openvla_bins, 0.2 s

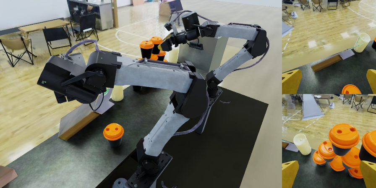R 119 -279 940, -85 13 50, 35 -57 74, 93. L -206 -28 563, -42 -13 90, 88 -30 37, 93. Camera 663, 0 -79 -61

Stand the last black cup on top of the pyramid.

113 158 109 128 116 120 255 128 128 128 128 128 128 255
